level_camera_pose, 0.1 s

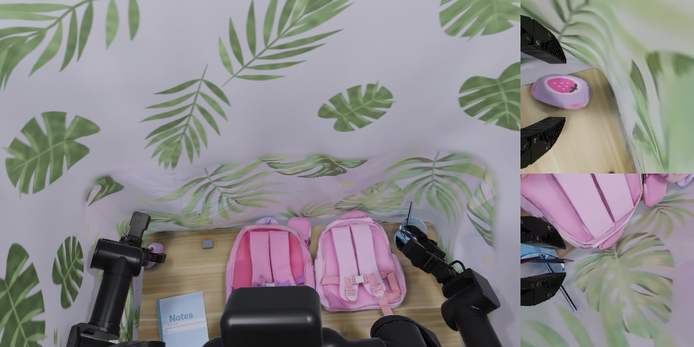R 447 1339 494, -22 62 75, 58 -53 62, 34. L -383 1437 465, 6 95 32, 97 2 -25, 78. Camera 1474, -1 88 47, 100 1 0
R612835373478562575558447562034 L404859366506595532597502475078

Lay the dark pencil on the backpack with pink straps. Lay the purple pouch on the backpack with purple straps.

R611837375478562575559447561032 L404861367506595532597502475077
